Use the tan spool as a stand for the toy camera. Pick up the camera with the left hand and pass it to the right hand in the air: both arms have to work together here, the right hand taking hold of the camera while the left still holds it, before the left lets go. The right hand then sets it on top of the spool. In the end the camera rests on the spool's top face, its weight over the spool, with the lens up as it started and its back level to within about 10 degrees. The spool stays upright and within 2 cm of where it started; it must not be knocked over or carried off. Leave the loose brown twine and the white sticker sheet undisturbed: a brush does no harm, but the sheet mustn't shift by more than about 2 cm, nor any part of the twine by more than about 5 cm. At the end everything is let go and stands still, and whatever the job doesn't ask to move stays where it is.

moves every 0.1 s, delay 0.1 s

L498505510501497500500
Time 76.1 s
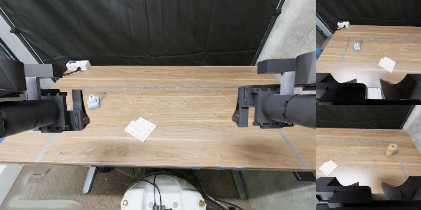C547 R566580309499568573600498503074 L438581308496568573600505501075

L496510520502494501500
L493518532502490501500
L489527540501487501500
L490528536500487501500
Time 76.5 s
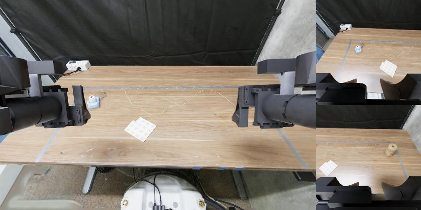C547 R566580309499568573600498503074 L437583315491565575600505507075

L490527536502487502500
L489525537503486502500
L489528540503485502500
L487531541502484502500
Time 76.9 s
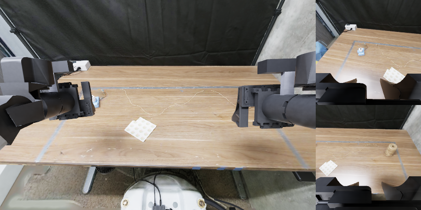C547 R566580309499568573600498503074 L434588325483563576598506517075

L487529541503484502500
L487522542505484502500
L486519543506484502500
L486519544506484502500
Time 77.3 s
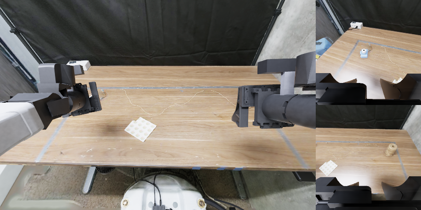C547 R566580309499568573600498503074 L431598336472562573595507530075

L486522541505485502500
L485525539504485502500
L485527537504485502500
L486525534503486502500
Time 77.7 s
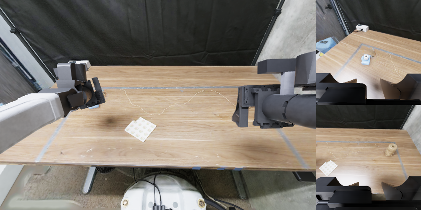C547 R566580309499568573600498503074 L427603349462558572590507543075

L489519521502489502500
L490518516502490501500
L490517514501491501500
L490519517501492501500
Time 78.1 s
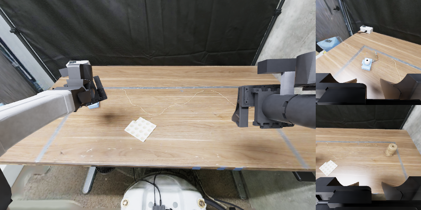C547 R566580309499568573600498503074 L424606357454555570586506551075

L491522514500493501500
L492522509498494501500
L493520507498495501500
L493519507498496501500
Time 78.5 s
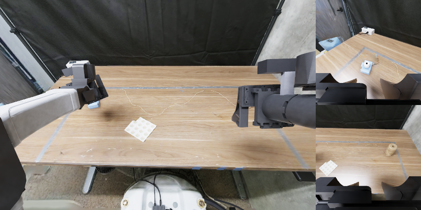C547 R566580309499568573600498503074 L422608361451553569583505555075

L493519506498496501500
L492520506497497501500
L491522506497497501500
L492520504497497501500
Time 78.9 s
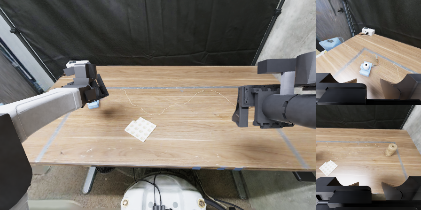C547 R566580309499568573600498503074 L422609364450552569583505556075

L492519502497497501500
L492517500497497501500
L493516500497497501500
L493517499497497501500
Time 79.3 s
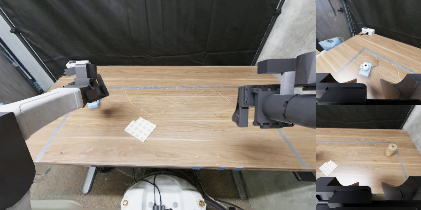C547 R566580309499568573600498503074 L422610364450552569583505556075

L493517499497497501500
L493518499497497501500
L493518499497497501500
L493518499496497501500
L493519498496497500500
L493519498496497500500
L493520497496498500500
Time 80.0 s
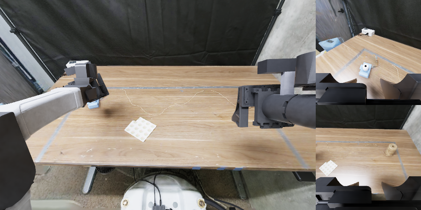C547 R566580309499568573600498503074 L422609365450552570583505556075

L493519497496498501500
L493519497496498501500
L494520497496498501500
L494520497496498500500
L494520497496498500500
L494520497495498500500
L494520497495498501500
L494520497495498501500
L494520497495498501500
L494520497495498500500
L494520497495498500500
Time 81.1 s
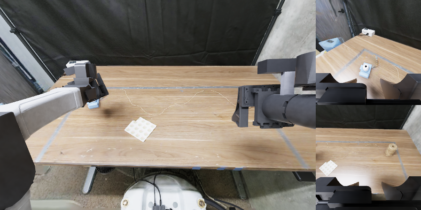C547 R566580309499568573600498503074 L421609365450551570583504556075

L495518497496498501500
L496515497497498501500
L496513497497498501500
L496513497497498500500
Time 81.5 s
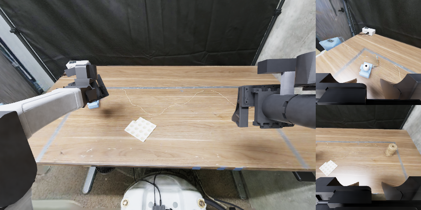C547 R566580309499568573600498503074 L421611365449552569582505557075

L490515505498497500500
L485516513499496500500
L477520521499495500500
L474523524499494500500
L480521516499495500500
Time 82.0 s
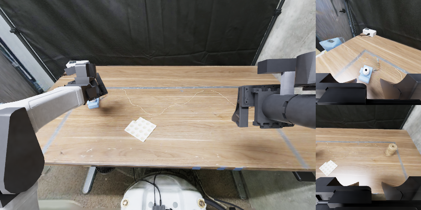C547 R566580309499568573600498503074 L417612371448551568581504559075

L484524512498496500500
L488525509497497500500
L488524512498497500500
L489522506497497500500
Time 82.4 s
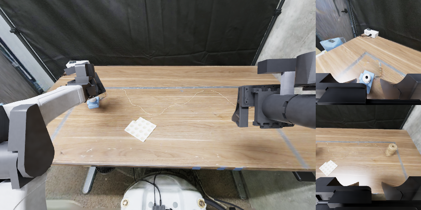C547 R566580309499568573600498503074 L412615376446550568579503561075

L490522503497497500492
L491522502497498500492
L492522502497498500500
L492523502497498500500
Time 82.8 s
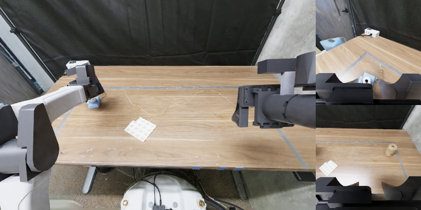C547 R566580309499568573600498503074 L410618378445550567578503562066

L493521502497498500500
L494520502497498500500
L494520501497498500500
L494521500497498500500
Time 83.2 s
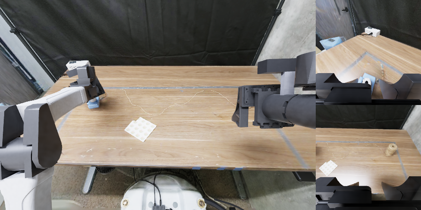C547 R566580309499568573600498503074 L409621380445550566578504562067

L494520498496498500500
L495518498497498500500
L495515498497498500500
L495514497497498500500
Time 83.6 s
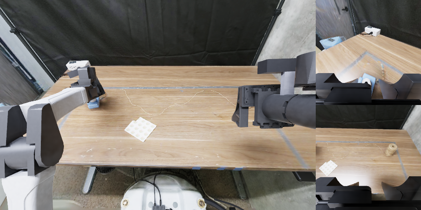C547 R566580309499568573600498503074 L409622380444551566578504563067

L495515497497498500500
L495516496497498500500
L496516496497498500500
L496516496497498500500
L495516496497498500500
L496516496497498500500
L495516496497498500500
L495517496497498500500
L496517496497498500500
L496516496497498500500
L495516496497498500500
L496516496497498500500
L496516496497498500500
L495516496497498500500
L495516496497498500500
L496517496497498500500
L496516496497498500500
L496516496497498500500
L495516496497498500500
L495517496497498500500
L496517496497498500500
L496516496497498500500
L495516496497498500500
L496516496497498500500
L495516496497498500500
L496516496497498500500
L496516496497498500500
L495516496497498500500
L496516496497498500500
L496516496497498500500
L495516496497498500500
L495516496497498500500
L496516496497498500500
L496516496497498500500
L495516496497498500500
L495516496497498500500
L496516496497498500500
L496516496497498500500
L495516496497498500500
L495516496497498500500
L496516496497498500500
L495519495496498500500
L494522495495498500500
L493525494495498500500
L493525494495498500500
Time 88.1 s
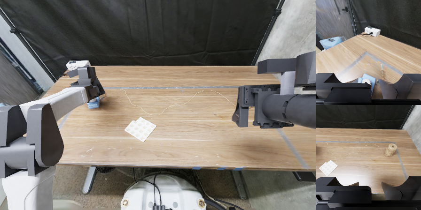C547 R566580309499568573600498503074 L409622380444551566578504563067

L494525493495498500500
L494524493495498500500
L495523494495498500500
L495523494495498500500
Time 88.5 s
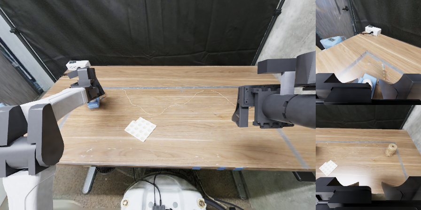C547 R566580309499568573600498503074 L408623380444551565578504563067

L495523494495498500500
L495521494496498500500
L495519494496498500500
L496519494496498500500
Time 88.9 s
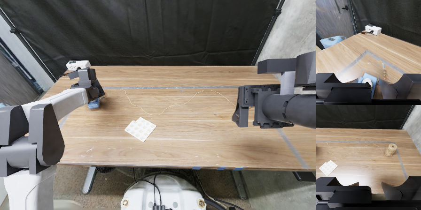C547 R566580309499568573600498503074 L408624380444552565578505563067

L496519494496498500500
L496519494496498500500
L496519494496498500500
L496519494496498500500
L496517495496498500500
L497514495497499500500
L498508496
L499503497
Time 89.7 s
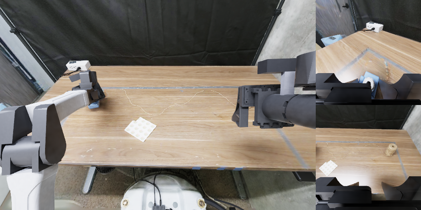C547 R566580309499568573600498503074 L407628379443553563577506564067

L500502497
L500502497
L500502497
L500502497
L500503497
L500502497
L500502498
L500502498
L500502498
L500502498
L500502498
L500502498
L500502498
L500501498
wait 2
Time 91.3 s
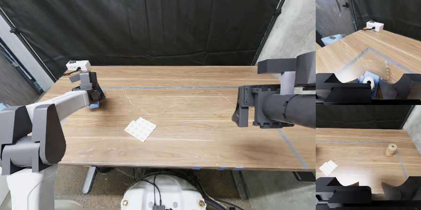C547 R566580309499568573600498503074 L407629379443554562577507564067

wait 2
L502492501501500500500
L503485503503501500500
L503485503
L503485503
L503485503
L503485503
L503485503
L503486503
L503486503
L503486502
L503486503
L503486503
L503486503
L503486503
L503486503
L503486502
L502487502
L501490502
L501495501
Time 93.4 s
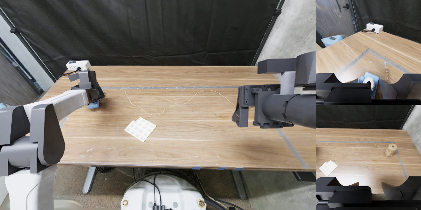C547 R566580309499568573600498503074 L407627379443553563577506564067

L501498501
L502499501
L502499501
L502499501
L501499501
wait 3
L501499501500500500460
L501499501500500500460
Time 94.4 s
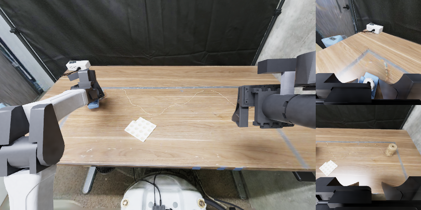C547 R566580309499568573600498503074 L407626379443552563577506564059

L501499501500500500460
L500499500500500500470
L500499500500500500472
L500499500500500500472
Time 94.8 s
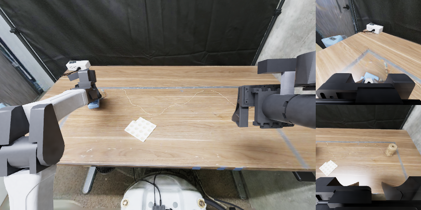C547 R566580309499568573600498503074 L407626379443552563577506564029

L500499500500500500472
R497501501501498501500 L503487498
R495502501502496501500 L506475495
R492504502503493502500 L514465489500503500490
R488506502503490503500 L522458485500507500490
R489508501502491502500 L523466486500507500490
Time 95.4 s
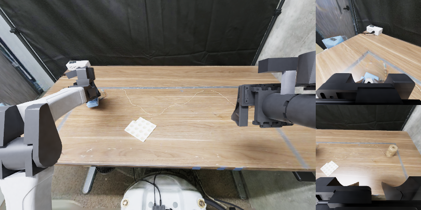C547 R565579310496566575600500506074 L409618377444551565577505563029

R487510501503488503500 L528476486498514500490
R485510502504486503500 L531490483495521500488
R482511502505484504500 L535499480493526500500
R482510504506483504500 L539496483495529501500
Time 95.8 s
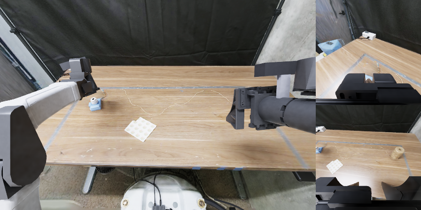C547 R561581310487564576599502515074 L415608373451550571584504555000

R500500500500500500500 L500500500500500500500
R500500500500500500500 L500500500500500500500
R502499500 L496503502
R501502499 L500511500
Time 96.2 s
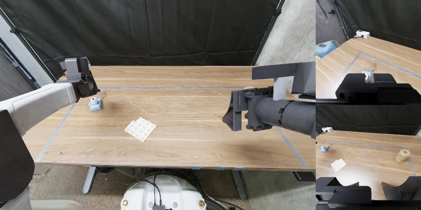C547 R559581311482562576598504521074 L419606370459551575589504546000

R501502499 L499511499
R501502499 L496513502497498500540
R501502499 L492515505497496500540
R501502499 L488520508496494500540
R501502499 L484525512496491500540
